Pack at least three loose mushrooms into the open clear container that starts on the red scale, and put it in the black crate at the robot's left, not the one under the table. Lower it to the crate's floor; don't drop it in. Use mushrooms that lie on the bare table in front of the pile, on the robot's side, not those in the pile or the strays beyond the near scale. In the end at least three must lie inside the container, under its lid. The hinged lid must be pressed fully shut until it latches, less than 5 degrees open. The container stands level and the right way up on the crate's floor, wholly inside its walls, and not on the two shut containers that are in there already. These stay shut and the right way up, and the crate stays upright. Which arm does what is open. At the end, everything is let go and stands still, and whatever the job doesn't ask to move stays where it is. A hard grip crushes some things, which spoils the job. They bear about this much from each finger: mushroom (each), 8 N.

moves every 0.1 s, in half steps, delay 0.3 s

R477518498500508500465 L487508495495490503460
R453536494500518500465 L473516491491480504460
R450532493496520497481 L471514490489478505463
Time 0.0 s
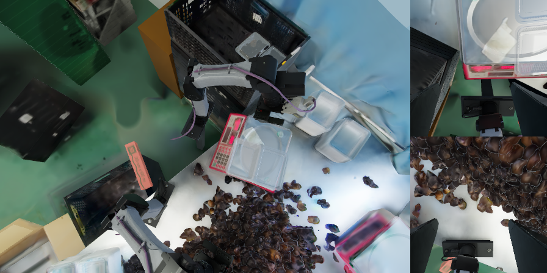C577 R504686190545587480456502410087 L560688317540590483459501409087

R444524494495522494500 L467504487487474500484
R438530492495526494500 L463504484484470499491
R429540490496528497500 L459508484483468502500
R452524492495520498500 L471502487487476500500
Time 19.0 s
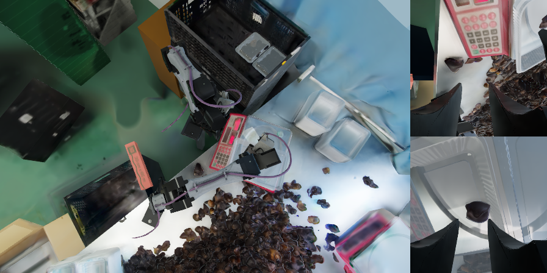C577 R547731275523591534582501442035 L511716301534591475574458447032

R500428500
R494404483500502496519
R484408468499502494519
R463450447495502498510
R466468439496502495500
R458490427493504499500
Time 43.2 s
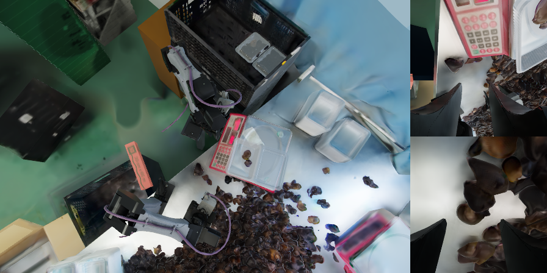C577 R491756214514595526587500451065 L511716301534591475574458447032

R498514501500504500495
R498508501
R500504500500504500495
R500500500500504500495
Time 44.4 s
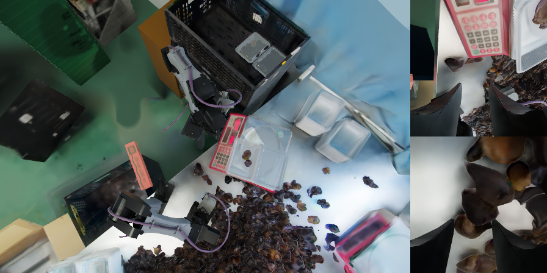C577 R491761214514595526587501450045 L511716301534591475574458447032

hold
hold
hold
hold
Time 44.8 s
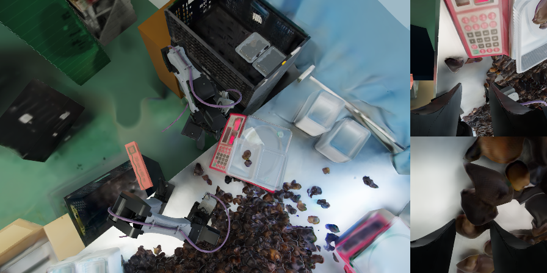C577 R491761214515595526586501450041 L511716301534591475574458447032

R500488500
R500476500
R502450499
R516426492496500493500
R535398485492500484500
R537384484492500484500
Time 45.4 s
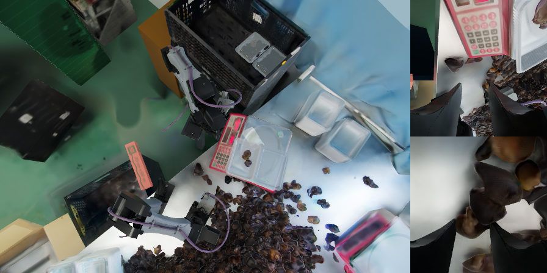C577 R488761216510595528586506450040 L511716301534591475574458447032

R531388487492500484500
R531398487492498484500
R528430489493498486500
R524458490493498486500
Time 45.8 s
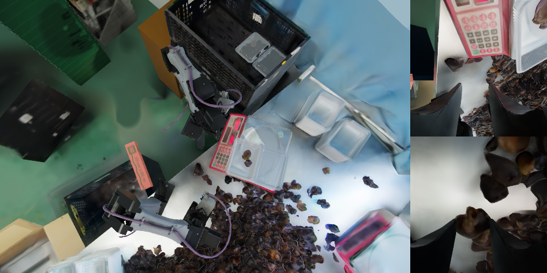C577 R488747216508595529586508449040 L511716301534591475574458447032

R518474491494498487500
R516478492495498489500
R516478492495498489500
R516478492495498489500
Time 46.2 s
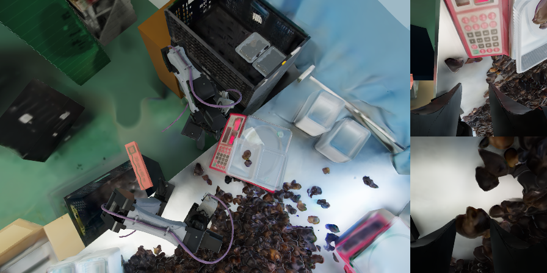C577 R489739215510595528586506449040 L511716301534591475574458447032

R513480494495498489500
R509488496496498493500
R505494497
hold
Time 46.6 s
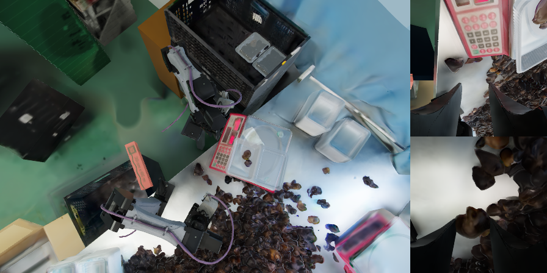C577 R490738215512595527586503449040 L511716301534591475574458447032

hold
hold
hold
R517488521
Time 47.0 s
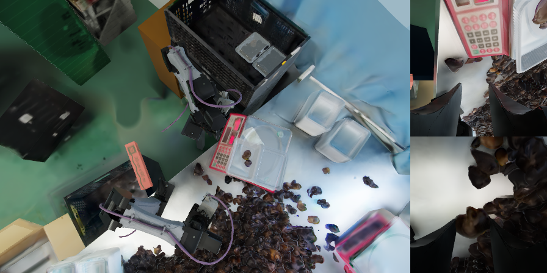C577 R491736214515595526586501449040 L511716301534591475574458447032

R535472541500502500500
R536472542
R534474546503510505500
R536472551502510508500
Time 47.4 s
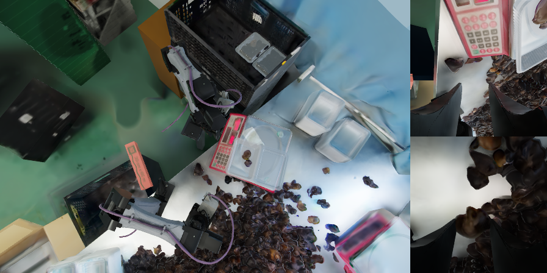C577 R493735216516595526587499451040 L511716301534591475574458447032

R543468557501510506500
R529480537500512504500
R527482536499514507500
R533478544499512507500
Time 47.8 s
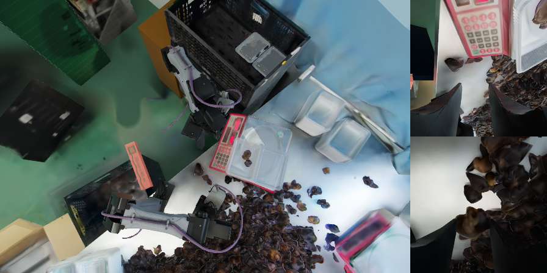C577 R501729224516595527588499452040 L511716301534591475574458447032

R547470555498510505500
R529482537498510505500
R532488538496512506500
R538488546496512506500
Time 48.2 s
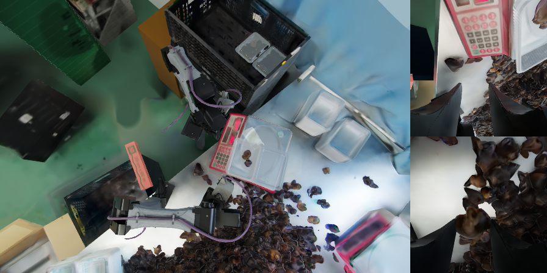C577 R507723232516595528587500450040 L511716301534591475574458447032

R550484558495510504500
R530492539496510506500
R533496540496510506500
R541498547495510504500
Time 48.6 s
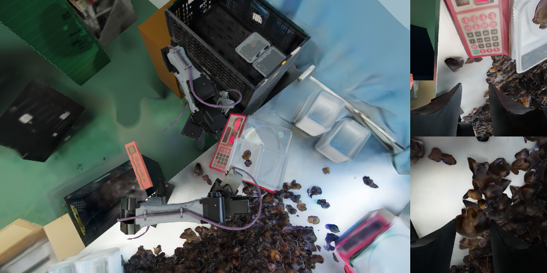C577 R514719240516595528586500449040 L511716301534591475574458447032

R554500560497510504500
R535504543497510504500
R536508542497510504500
R544506550496510502500
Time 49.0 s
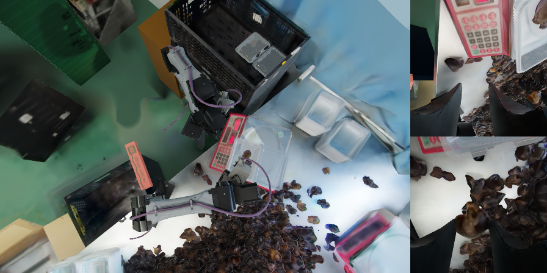C577 R521717248516595527585501448040 L511716301534591475574458447032

R555508562495508503500
R535514545495508504500
R535520543495508504500
R543520548495508503500
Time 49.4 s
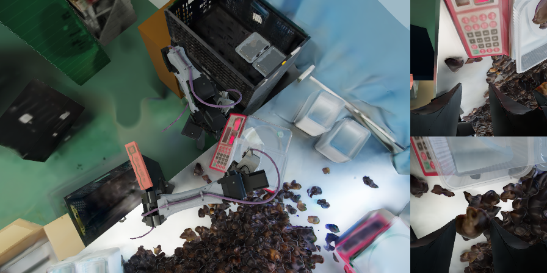C577 R529716256517595528584501446040 L511716301534591475574458447032

R547524555495508503500
R528548540495508504500
R514564520495508504500
R504572507495506503500
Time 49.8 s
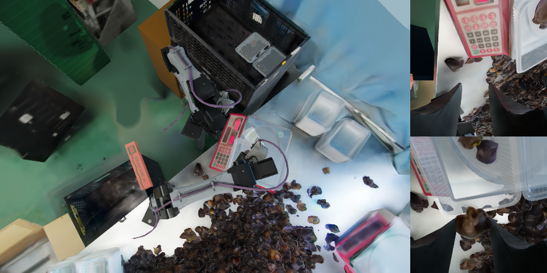C577 R536717263517595527584501445040 L511716301534591475574458447032

R488586499492504511500
R484564499492504511513
R485540501493502508513
R487530502494502505508
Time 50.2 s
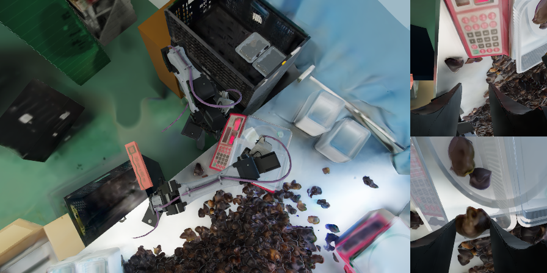C577 R541724268519594528583500443040 L511716301534591475574458447032

R487530500494502505500
R487528500494502505500
R487524500494502505500
R491486500495502504500
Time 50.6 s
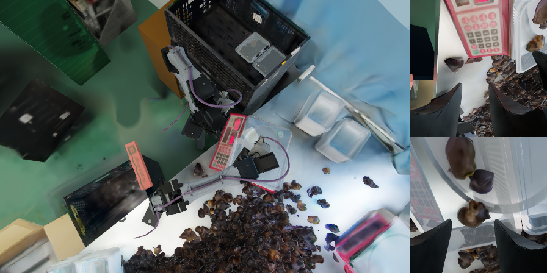C577 R541727268518594527582501443052 L511716301534591475574458447032

R495448498
R494416478507504492500
R498402463519504480500
R480414445524504477500
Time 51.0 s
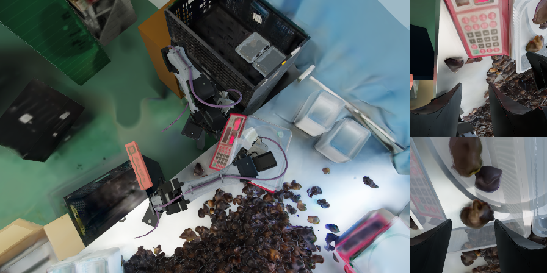C577 R538728267514596524582503443052 L511716301534591475574458447032

R469426437527504478500
R468448449524500481500
R474470466519496489500
R481480474518494491500
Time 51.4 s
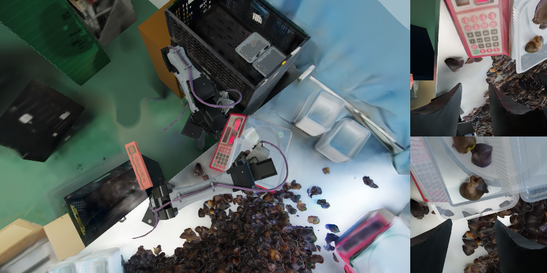C577 R536716261523593529580500440052 L511716301534591475574458447032

R485480478515494490500
R486478480515496490500
R486476485513496489500
R487480486512496492500
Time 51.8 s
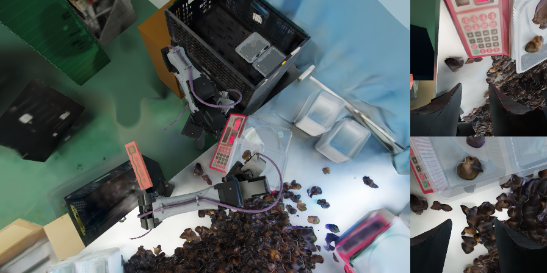C577 R532712254529589536579500438052 L511716301534591475574458447032

R489482487512496492500
R491484487512496492500
R491482487510496493500
R492484493510496493500
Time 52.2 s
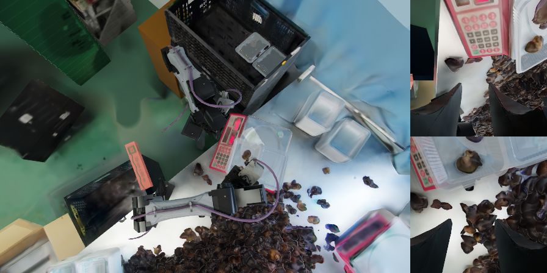C577 R531710252532586540578500438052 L511716301534591475574458447032

R494486496508496494500
R495490498506496495500
R497490499505496496500
R497490499505498496500
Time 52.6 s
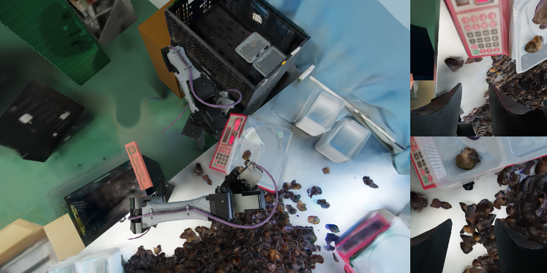C577 R530709250533584542579500438052 L511716301534591475574458447032

R497490499505498496500
R497492499
R498494501
hold
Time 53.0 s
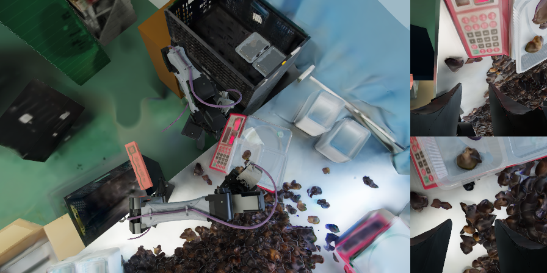C577 R529709250534584543579500439052 L511716301534591475574458447032

hold
hold
hold
R517500489506502495460 L520504477500498500500
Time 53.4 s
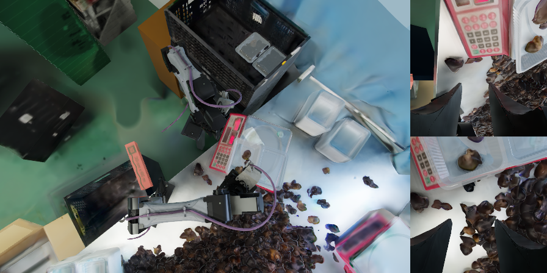C577 R529708250534583545579500439052 L511716301534591475574458447032

R535502481513504489460 L538506455500496500500
R533502482513502491466 L537510453
R532506484516500492486 L539514452504496503500
R539508485520498490500 L544510445
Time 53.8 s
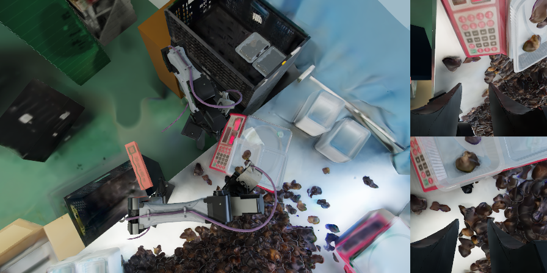C577 R531707249537581546579499438024 L513716299535590474574456448032

R539512485521500492500 L543510448501496502500
R546516484524500490500 L542524455503494501500
R554520483526500489500 L545532456499490498500
R560522477531500490500 L541544469499490498500
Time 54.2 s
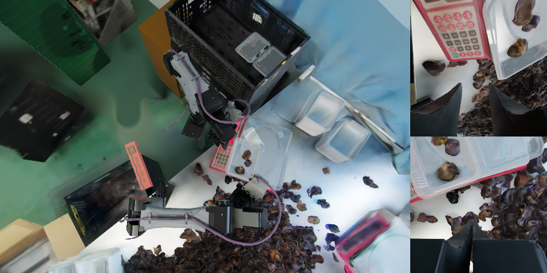C577 R538706244546573551577496436000 L520719290535591477576458450032

R560522477533500490500 L532560489503488501500
R558522478535498490500 L525560501505490502500
R556520482536500491500 L521554501505494502500
R556520482537500493500 L513536505505496502468
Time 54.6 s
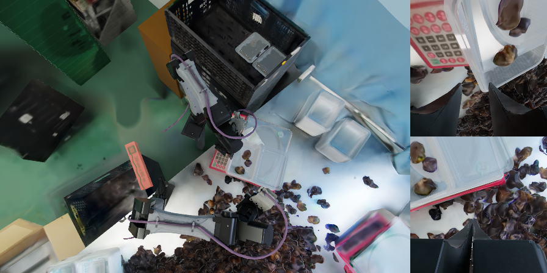C577 R549706238556559557575493434000 L526724281536590477577457453032

R554522483539500494500 L508524507505496502468
R551526482538500497500 L505514506503498501487
R546530484539500499500 L503514510505498502493
R527530496530500507500 L503514510505498502493
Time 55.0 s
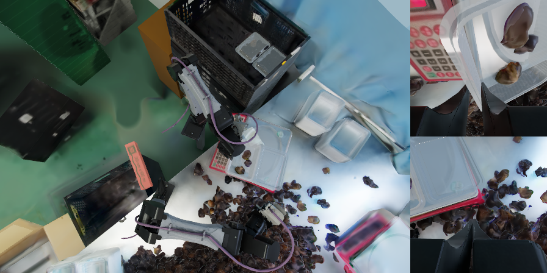C577 R561705232565541564573491432000 L529730280536591478578458455011

R504532505524498517500 L503514510504498500493
R498526510515498517500 L503490510
R500522504509500513500 L503464510
R504524503507500510500 L512434512
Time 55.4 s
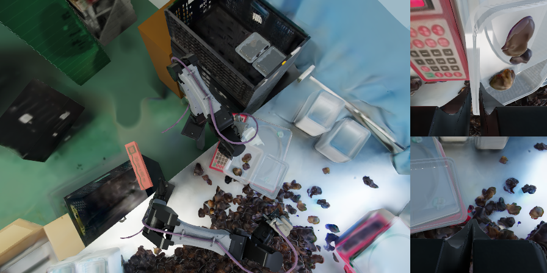C577 R569706229568526568572494431000 L529730280536590478579457455008

R504524500505500511500 L524408508
R504520500504500509500 L525418497492502493493
R504510500 L532420502492506493493
R504496500 L536422514494506496493
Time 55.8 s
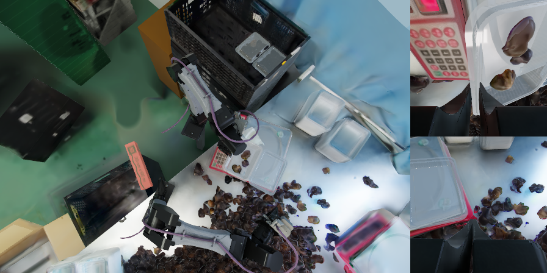C577 R568707230567526570573499431000 L529727284534593483581463455008

R504492498 L538418515494508496493
R504492498 L537416513493512495493
R504492498 L535422512493512495493
R504490500 L532426511493512495493
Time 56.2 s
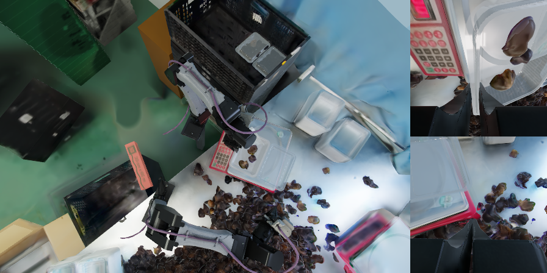C577 R568710230566527570572503431000 L534719287535592485582462457008

R504492500 L523436506493512495493
R502494499 L520442504493512495493
L516448501494512496493
L513452500493510495493
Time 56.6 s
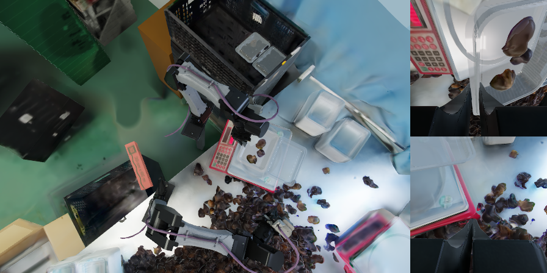C577 R568709230566527570572503431000 L541708292535592484581461457008

L512456497491508495493
L509458496491508495493
L509458496493506495493
L507460496493506495493
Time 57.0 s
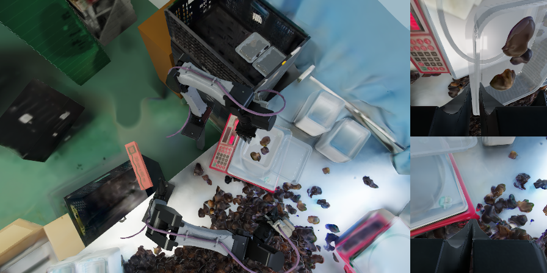C577 R568709230566527570572502431000 L544704294535592483581462455008

L510460497493506495493
L507464496493506495493
L504468494493506495493
L500470491493506495493
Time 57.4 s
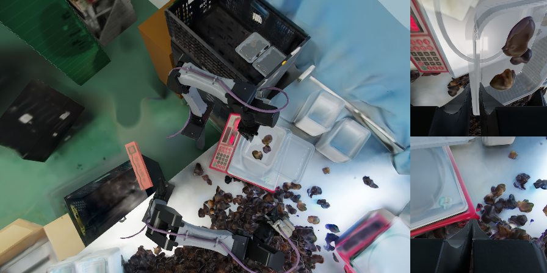C577 R568709230566527570572502431000 L546702295534592483580462455008

L500472491493504495493
L500472491493504495493
L500472491493504495493
L501478493496502495493
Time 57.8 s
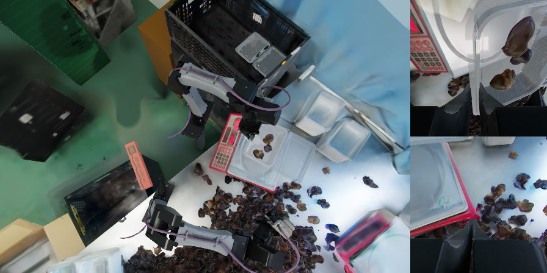C577 R568709230566527570572502431000 L547701296534592482580462454008

L500488496
L499494498
hold
hold
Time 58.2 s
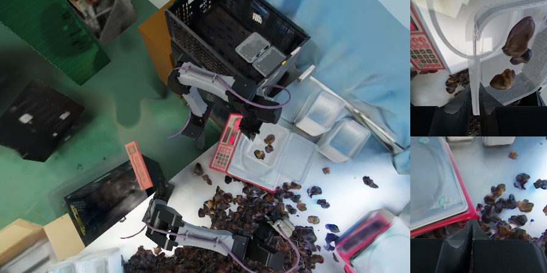C577 R568709230566527570572502431000 L547698295536591480579459454008

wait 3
R515500526
R530500552
R533502553
R535510567503504505500
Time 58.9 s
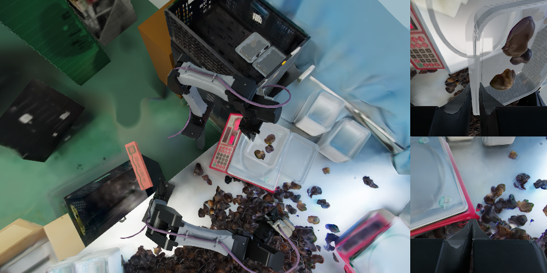C577 R568709230566527570573502431000 L547698295536591480579459454008

R541512567503506505500
R540510563501508506500
R542512568502508508500
R547508568501508506500
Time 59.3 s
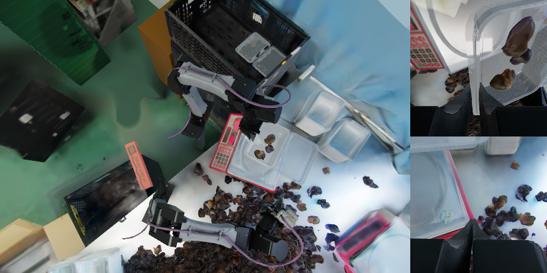C577 R572707237565525571574499433000 L547698295536591480579459454008

R544508563501508506500
R541492551501508506500
R540474541502508504500
R533450522501508502500
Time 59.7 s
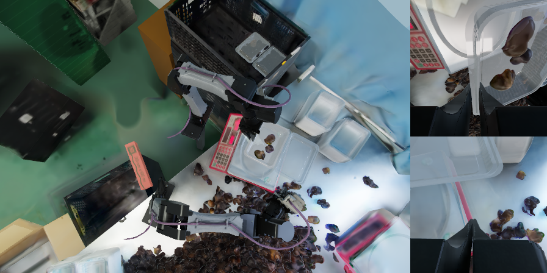C577 R579708250565526572574500433000 L547698295536591480579459454008

R525438510502508504500
R517426503501506502500
R513418505
R501416511
